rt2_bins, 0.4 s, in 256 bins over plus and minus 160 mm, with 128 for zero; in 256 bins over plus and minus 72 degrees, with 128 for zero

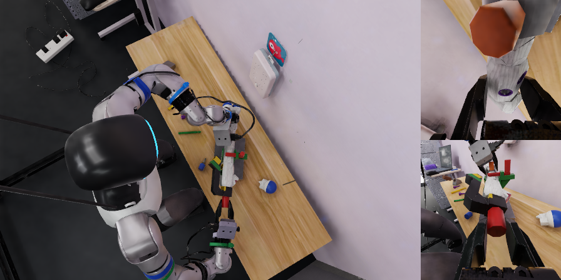R 213 -112 101, 37 91 -16, 92 -39 -7, 22. L 317 144 109, 43 13 -89, -86 35 -37, 40. Camera 148 -161 1067, 8 26 -96, 95 -30 0

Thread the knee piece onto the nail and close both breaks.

0 128 128 128 128 128 128 255 128 126 128 128 128 127 79
